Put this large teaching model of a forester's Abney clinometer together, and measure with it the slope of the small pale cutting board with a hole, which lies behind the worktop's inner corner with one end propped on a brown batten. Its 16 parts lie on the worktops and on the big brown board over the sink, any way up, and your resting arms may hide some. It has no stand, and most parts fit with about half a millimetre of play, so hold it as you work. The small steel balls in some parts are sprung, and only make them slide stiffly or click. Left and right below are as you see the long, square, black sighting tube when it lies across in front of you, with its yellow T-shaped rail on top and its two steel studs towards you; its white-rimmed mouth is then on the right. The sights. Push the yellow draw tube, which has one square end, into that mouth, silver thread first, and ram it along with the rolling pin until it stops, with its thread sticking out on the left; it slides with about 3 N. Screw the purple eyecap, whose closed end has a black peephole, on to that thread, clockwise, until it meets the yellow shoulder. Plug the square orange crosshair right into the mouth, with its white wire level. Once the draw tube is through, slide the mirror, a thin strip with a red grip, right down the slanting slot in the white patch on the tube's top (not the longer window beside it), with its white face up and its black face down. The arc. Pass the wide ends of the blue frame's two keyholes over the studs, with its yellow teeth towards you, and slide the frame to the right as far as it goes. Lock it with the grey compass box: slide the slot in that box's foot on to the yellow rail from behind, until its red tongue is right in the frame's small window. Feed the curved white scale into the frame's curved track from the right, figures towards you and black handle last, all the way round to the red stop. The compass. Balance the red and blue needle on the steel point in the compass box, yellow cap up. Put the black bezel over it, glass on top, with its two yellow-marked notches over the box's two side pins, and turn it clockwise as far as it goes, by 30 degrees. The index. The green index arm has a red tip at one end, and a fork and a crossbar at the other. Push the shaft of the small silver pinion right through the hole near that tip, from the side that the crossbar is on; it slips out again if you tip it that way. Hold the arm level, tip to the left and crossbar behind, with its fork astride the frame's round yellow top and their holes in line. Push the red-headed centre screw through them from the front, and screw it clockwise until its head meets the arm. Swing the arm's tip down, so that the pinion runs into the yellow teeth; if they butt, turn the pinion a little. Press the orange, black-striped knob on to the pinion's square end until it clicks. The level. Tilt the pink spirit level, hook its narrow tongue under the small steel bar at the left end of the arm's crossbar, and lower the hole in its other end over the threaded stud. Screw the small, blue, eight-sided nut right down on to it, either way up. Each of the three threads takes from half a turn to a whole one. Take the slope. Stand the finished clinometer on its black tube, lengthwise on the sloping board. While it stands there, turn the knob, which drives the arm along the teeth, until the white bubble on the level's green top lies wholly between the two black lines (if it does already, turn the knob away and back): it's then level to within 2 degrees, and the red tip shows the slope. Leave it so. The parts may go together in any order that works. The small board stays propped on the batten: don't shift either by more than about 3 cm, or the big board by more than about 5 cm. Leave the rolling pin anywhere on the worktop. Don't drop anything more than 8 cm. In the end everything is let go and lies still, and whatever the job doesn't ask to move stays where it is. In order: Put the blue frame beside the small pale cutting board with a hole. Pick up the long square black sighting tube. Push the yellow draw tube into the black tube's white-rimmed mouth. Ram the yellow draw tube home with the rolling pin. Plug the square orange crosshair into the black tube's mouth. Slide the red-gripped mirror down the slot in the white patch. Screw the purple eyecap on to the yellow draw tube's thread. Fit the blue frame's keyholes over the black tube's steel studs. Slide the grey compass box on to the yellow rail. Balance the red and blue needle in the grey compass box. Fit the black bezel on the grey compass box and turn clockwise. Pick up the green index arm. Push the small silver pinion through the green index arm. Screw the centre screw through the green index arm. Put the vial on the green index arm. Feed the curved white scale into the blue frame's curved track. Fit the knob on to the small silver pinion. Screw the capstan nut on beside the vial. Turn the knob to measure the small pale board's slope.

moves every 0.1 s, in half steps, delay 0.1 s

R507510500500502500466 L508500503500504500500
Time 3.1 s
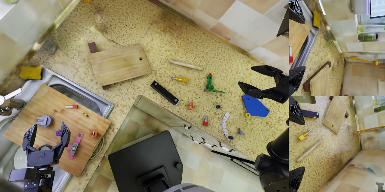C576 R616628302443558559573502568092e647640208 L427660257491528596600501510092e487653131

R514520497501504498466 L517500504502506501500
R519526496501506498471 L521500505502508501500e473488472
R519526496502508501487 L524502504502508501500e465484466
R518526498502508501500e499506466 L520506502501510503500
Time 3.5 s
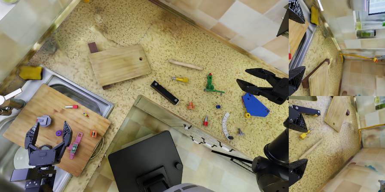C576 R619632302445558561575501566060e645642205 L430659258494526596600501506092e485652128

R514520497e507500468 L518506503500508500500
R519520494499504497500 L518504503501506498500
R519522496501506498500 L522500503503506499500e477486477
R519526496500508500500 L525502505503508499500e472484473
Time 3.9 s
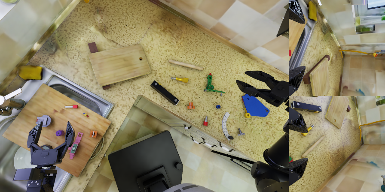C576 R622637301448557564578500563059e644643199 L434659259499523597600501501092e482650125

R519526496500508500500 L523508501501510503500
R519526496503506499500 L525506503502508501500
R519528494503506499500 L525504503502506501500
R521528495500508500500e488508472 L525504503503508499500e485490487
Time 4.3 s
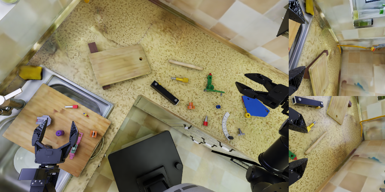C576 R626641301451556567580499559059e640646194 L438659259504522597600503495092e479648122

R518522495500506500500e494504477 L522502503501508498500e480488486
R516522494500506500500 L519506501500506500500
R519526494500508500500 L525504503502506501500
R519526494500508500500 L528504502503508499500
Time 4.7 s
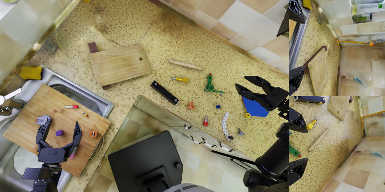C576 R629645300454556569583498556059e638647190 L441659260508521598600503491092e477647120

R520526492500508500500 L528504502503508499500
R520526492501508498500 L526502501503506499500
R522526493501508498500 L526502501503506499500e491492489
R519526494502508501500 L528504502503506499500e490492490
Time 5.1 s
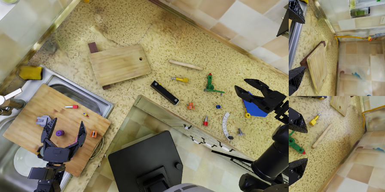C576 R632650299458555572586497552059e634649186 L446659260513518598599503487092e478647120

R518524495502506501500e495498472 L523506501503506499500
R517524493500506500500e500496471 L524504500503508499500
R522524489498508499500 L526502501503508499500
R520524489500508500500 L528502502503506499500
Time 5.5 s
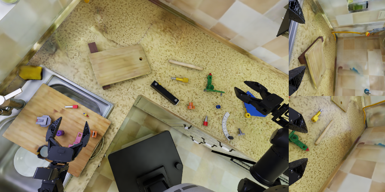C576 R636654298462555574588497548059e631649181 L451658260517516597598503482092e477646119

R520524489503508499500 L529504500503506499500
R522526489500510500500 L529504500503508499500
R522526489500510500500e498492467 L529504500503508499500
R521524490500508500500e505490465 L528502502504508501500
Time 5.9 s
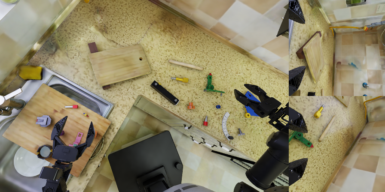C576 R640658297466553577591496542059e627650177 L456658261522513597597504477092e477646118

R519524486500508500500 L524502500503506499500
R518522488500508500500 L524504500503506499500e493496495
R516522487500510500500e496492471 L529502500504508501500e493496495
R522522486500510500500e501488464 L530504499503508499500
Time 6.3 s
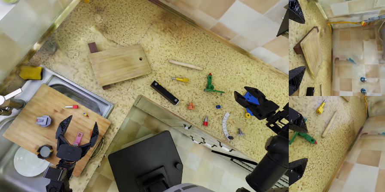C576 R643662295471553580593496537059e626649172 L461658261526510596596505473092e477646118

R520524482500508500500 L530504499503508499500
R520524485500510500500 L529502500503508499500
R520524485500512500500 L529502500503508499500
R520522485500510500500e505484465 L530500502504506501500
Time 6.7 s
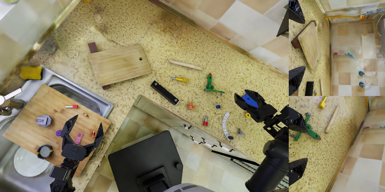C576 R647667293476552582595496531059e625648167 L467658261531508595595505468092e477646118

R516518487500508500500e518478464 L524500500503506499500
R517520483498508499500 L524502500504506498500
R514520483500510500500 L526500498506506499500
R515522481501510503500e508476460 L532502500504508501500
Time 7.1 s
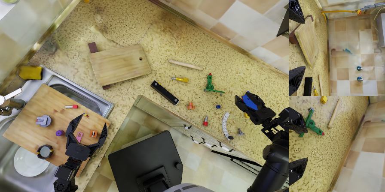C576 R651670290482552584597495524059e625645161 L471658261535505593593507464092e477647119

R516522480499510502500e519468455 L532500500503508499500
R519524476498510499500 L530500499503508499500
R516522477500510500500 L530500499504508501500
R515522479501510503500e515470464 L527500499504506501500
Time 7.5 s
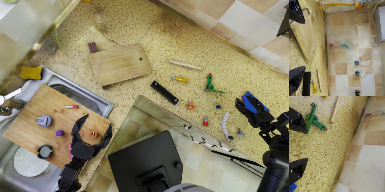C576 R654673287488551585599495516059e627641154 L477658260540503591591508459092e478647119

R516522477499510502500e519466465 L529500500504506498500
R517522475497512501500 L530500499504508498500e493500503
R516520477499512502500 L530500499504508501500e492498502
R513516477500512500500e513468470 L530500499504508501500
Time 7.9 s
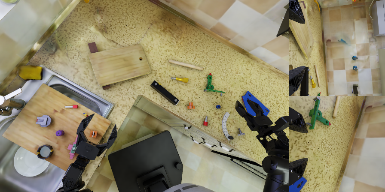C576 R658677283496550587600497507059e629635148 L483657260545499589589509455092e478647120

R515520474500512500500e516464470 L531500497503508499500
R514520473499510502500 L531500497503508499500
R511518481497508501500 L523500499504506501500
R513514482499510502500e511476484 L523500499504506501500
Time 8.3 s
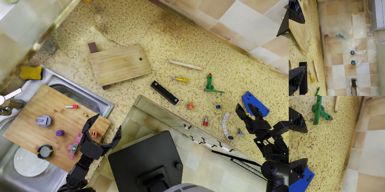C576 R661680279503550587600497499059e631630143 L488657260550497587586511451092e478648120

R512512479501512503500e514470480 L526500498503506499500
R515518471497512501500 L531498497504506498500
R515518474499512502500 L531500497506508499500
R514514476499512502500e509474484 L531500497504508501500
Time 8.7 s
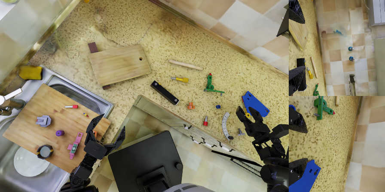C576 R664681275510549586599498490059e632626140 L494657259554494584584512447092e478648121

R515518474499512502500e513472485 L530500499504508501500
R508512481499506502500 L521498498
R508514481499508502500 L521500498503504499500e492498502
R514510480499510502500e512476489 L525498495503506499500e492500502
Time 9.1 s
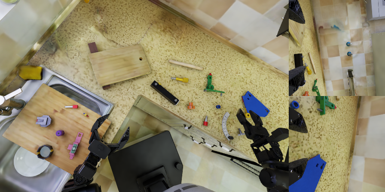C576 R667684272515550586599499484059e633622137 L498656259557493582582514445092e479649122

R515514474499512502500e516470487 L531500494503508499500
R517516473497512501500 L529498496506508499500
R514516473496512502500 L531500497506508499500
R515512474499514502500e508478491 L531500497503508499500
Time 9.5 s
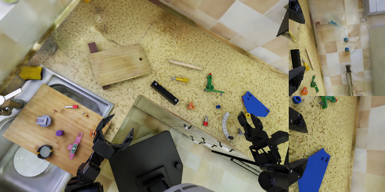C576 R670686267522550583597499475059e634619135 L504656257561490579579515441092e478649123

R509508484499508502500e525470495 L520500499
R505514482497506501500 L518498498503504499500
R510510482499508502500 L519498496504504501500
R510512478499510502500e517476497 L522500496503506499500
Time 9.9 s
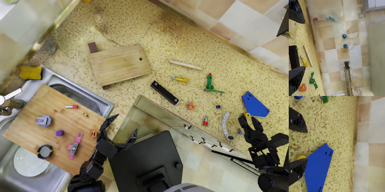C576 R672687263527551582595500468059e636615134 L507656257564488576577517438092e479649124

R511510481499508502500e530470499 L522500496503506499500e492500504
R506514480497506501500 L519498496
R509512484497506501500 L517500497503504499500
R506508487499506502500e524478504 L516500499
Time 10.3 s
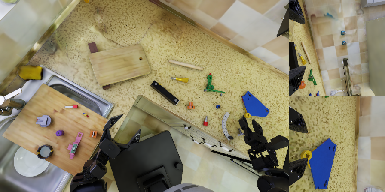C576 R674689261531551580593500464059e639612134 L511656256566487574575517437092e478650125

R508506488499506502500e534470507 L516500499503504499500
R503510485497504501500 L514498497
R505508486 L511500498500504500500
R504506491500504500500e528478509 L510500500
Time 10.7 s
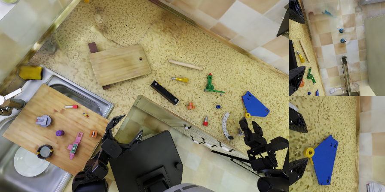C576 R676690259534552579592501460059e642609135 L513655256567486573574518435092e479650126

R506506492e539472514 L510498500503502499500
R500510490497502501500 L508498498
R504508488 L508500498e492498502
R503504492499504502500e525480513 L508500498500502500500e489498502
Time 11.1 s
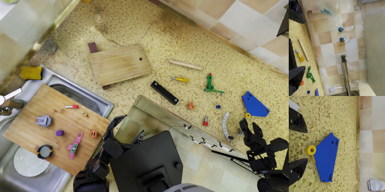C576 R677690257536552578591501458059e647606137 L514655256568485572573519435092e479650126

R503504492e532476517 L509500497
R501510491497502501500 L508498498502504501500
R504510488 L509500497
R503504492 L508500498
